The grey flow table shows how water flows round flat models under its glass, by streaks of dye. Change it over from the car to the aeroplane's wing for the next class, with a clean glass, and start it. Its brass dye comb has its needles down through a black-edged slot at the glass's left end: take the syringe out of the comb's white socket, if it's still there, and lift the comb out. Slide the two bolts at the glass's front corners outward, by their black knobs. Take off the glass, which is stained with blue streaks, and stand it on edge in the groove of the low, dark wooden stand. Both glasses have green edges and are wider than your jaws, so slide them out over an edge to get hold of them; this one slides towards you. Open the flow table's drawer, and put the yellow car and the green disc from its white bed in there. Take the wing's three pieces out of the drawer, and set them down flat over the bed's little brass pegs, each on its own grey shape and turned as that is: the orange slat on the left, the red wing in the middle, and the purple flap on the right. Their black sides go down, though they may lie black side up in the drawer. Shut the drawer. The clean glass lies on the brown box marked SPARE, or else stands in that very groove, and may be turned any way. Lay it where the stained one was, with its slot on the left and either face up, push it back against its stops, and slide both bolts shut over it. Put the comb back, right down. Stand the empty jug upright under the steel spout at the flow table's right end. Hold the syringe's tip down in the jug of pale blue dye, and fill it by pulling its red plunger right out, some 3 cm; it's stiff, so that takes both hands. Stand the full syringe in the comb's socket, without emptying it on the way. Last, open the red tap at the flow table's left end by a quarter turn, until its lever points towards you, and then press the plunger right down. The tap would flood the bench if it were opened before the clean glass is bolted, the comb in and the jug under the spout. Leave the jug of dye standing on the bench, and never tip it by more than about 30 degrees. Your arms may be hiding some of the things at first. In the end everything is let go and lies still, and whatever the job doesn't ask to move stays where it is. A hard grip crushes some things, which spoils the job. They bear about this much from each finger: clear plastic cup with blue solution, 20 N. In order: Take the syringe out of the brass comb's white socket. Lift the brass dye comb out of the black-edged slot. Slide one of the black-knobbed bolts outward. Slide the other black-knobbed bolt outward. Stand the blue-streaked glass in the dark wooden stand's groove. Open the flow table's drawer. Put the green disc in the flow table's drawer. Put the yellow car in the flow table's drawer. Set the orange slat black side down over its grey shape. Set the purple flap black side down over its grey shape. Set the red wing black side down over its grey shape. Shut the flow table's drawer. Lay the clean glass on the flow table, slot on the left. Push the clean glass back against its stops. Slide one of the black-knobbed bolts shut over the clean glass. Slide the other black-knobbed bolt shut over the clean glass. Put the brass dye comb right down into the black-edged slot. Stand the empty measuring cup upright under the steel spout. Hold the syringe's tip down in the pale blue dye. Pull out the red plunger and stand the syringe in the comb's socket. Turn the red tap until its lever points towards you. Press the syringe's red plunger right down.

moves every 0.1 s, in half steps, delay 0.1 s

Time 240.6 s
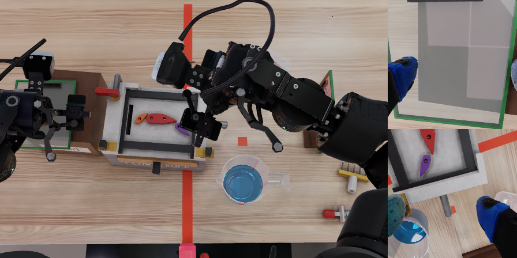C573 R504673310472594517533493594060e566629276 L436695315490594534599511497080e420641248

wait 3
L508498500
L516496499
L518488501
L520480501
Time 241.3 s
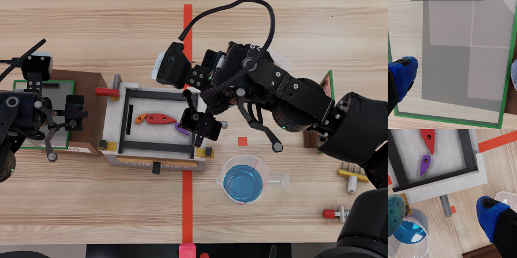C573 R504673310472594517533493594060e566629276 L435694315488593534599513499080e420641248

L516472505
L510466506
L504470504504504502500
L502474502506508502500
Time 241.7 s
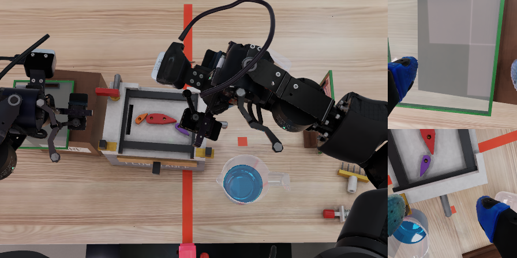C573 R504673310472594517533493594060e566629276 L438691314489594533599513498080e419640249

L498484498506512504492
L494490496508514506492
L491494488510522508487
L487492485515528511491
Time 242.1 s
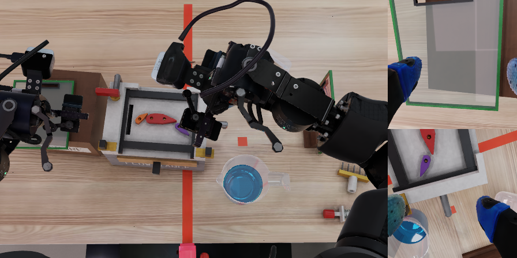C573 R504673310472594517533493594060e566629276 L437687314489591539598517490071e417637246

L481492479517530513487
L481496477515532515491
L479496475513530515488
L481496475515530515492
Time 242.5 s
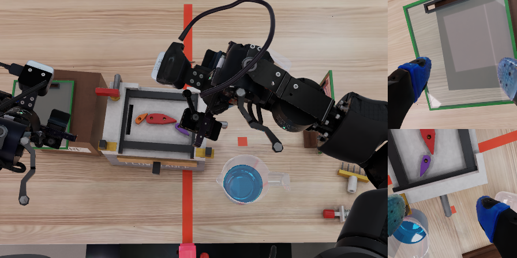C573 R504673310472594517533493594060e566629276 L433686312490585553592528472056e412631239

L481494475515532515489
L481496473513534515492
L479496475515532517489
L479498475513532517493
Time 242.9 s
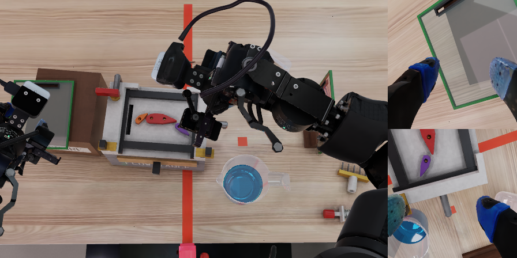C573 R504673310472594517533493594060e566629276 L430684309495577563582539459044e408621234

L483500471511532515492
L481498473513530515495
L479500473513530517494
L477500473513532517500
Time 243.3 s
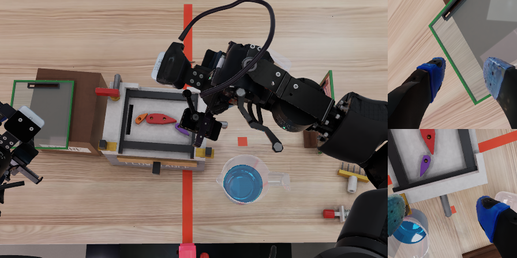C573 R504673310472594517533493594060e566629276 L427681306504567574565555447033e406609233

L477500475513532515500
L477500475513530515500
L477498477513530515500
L479498477515530515500
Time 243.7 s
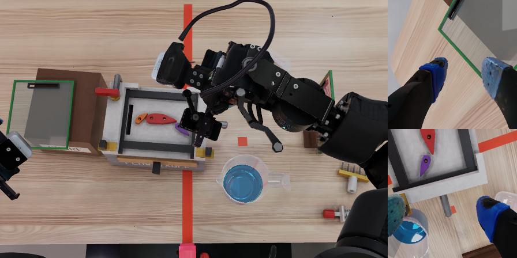C573 R504673310472594517533493594060e566629276 L423680302515559580545568442030e406604234

L477496479515530515500
L481498477513530515500
L479496479515530515500
L479498477515530515500
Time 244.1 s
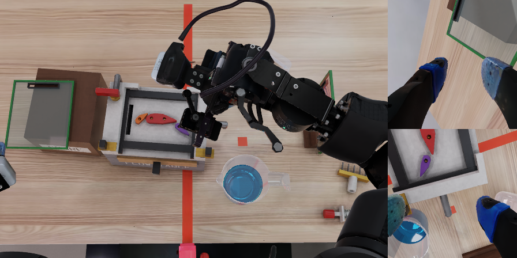C573 R504673310472594517533493594060e566629276 L420678298527551582524578443030e407602235

L479498479515528513500
L485500481515526511500
L489502486510516508500
L491502488506514506500
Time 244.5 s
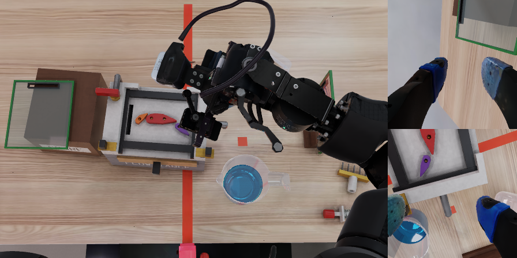C573 R504673310472594517533493594060e566629276 L416677295537546581506585448030e406603235

L493498488508516506500
L490498490510516508500
L494500492506510504500
L494498496506510504500
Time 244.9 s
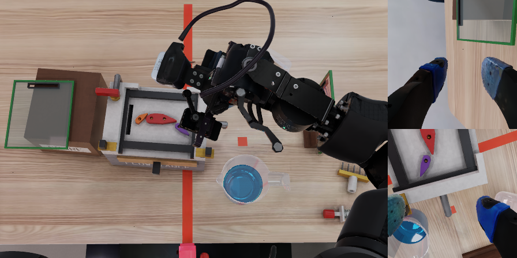C573 R504673310472594517533493594060e566629276 L414677293544544578495588453030e406605234

L494496496508512504500
L496496500506506502500
L500498504
L502498504
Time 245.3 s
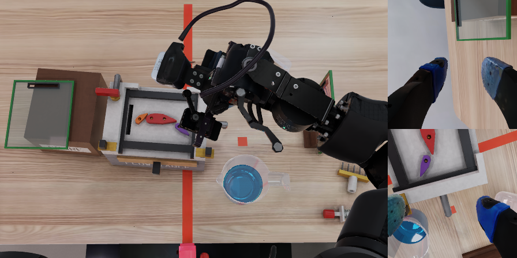C573 R504673310472594517533493594060e566629276 L413677291548544576490589455030e406607233

L504498504
L502496504
L502496504
L502498504
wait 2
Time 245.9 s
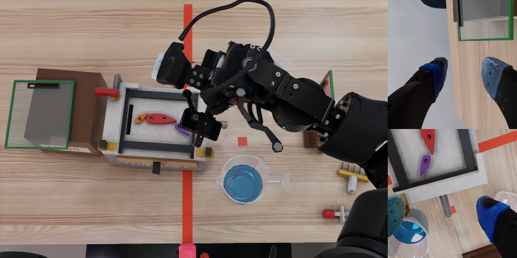C573 R504673310472594517533493594060e566629276 L413676292548543577491589456030e406608233

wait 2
L502524504506500498500
L504548506512500493500
L508568508515500489500
L513574511517498487500
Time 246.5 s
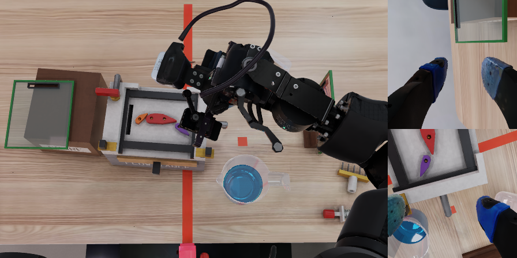C573 R504673310472594517533493594060e566629276 L413682292550538578492592461030e407616231

L511556514514496489500
L511542515512496491500
L507534514510498494500e541574514
L507528518508498496500e537560514
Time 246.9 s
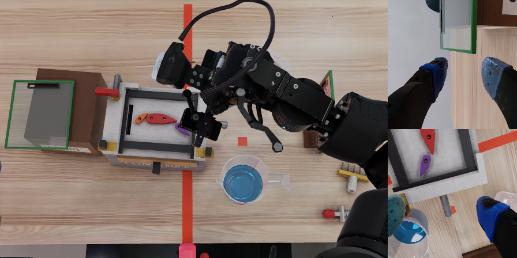C573 R504673310472594517533493594060e566629276 L415693293552529581497595468030e413634231

L513522521506496496500
L517510527
L518502533
L522500535
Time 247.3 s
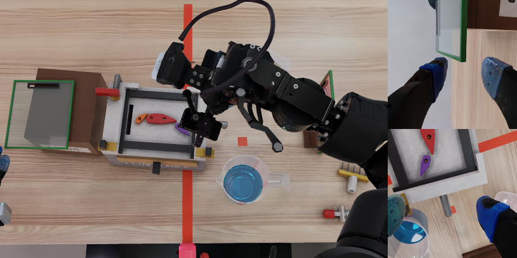C573 R504673310472594517533493594060e566629276 L417696297551525582499596471030e418641234

L524500535
L517500523
L508490510500502500491
L502482502500502500491e493492480
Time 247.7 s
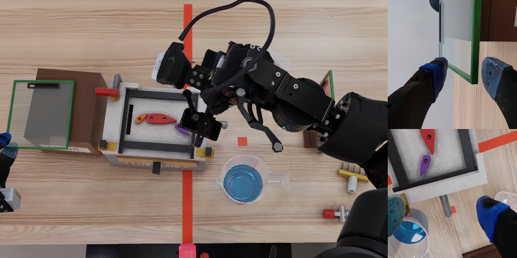C573 R504673310472594517533493594060e566629276 L420696303551525583499596472029e418641235

L500478496498502500487e491488474
L494476494500498500491
L498478494500500500493
L496478494
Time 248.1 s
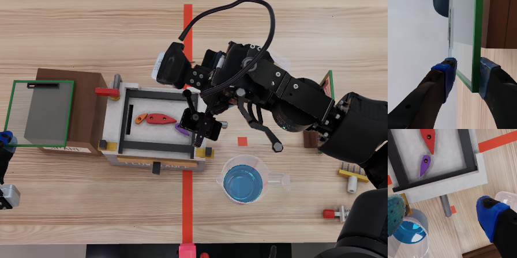C573 R504673310472594517533493594060e566629276 L421692303552524582500596472015e417640232

L494486496500498502486
L494494496498498502487
L496500498498500500495
L496504496496500500495
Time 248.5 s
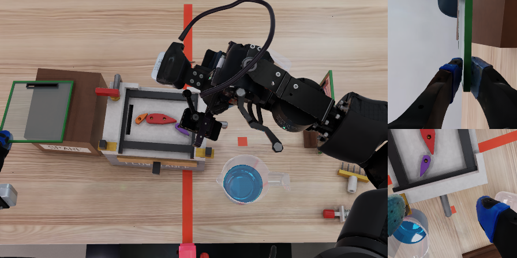C573 R504673310472594517533493594060e566629276 L421689303552524582499596473005e415637231

L498504498498500500495
L498504496
L498504496
L498504498
L498504498
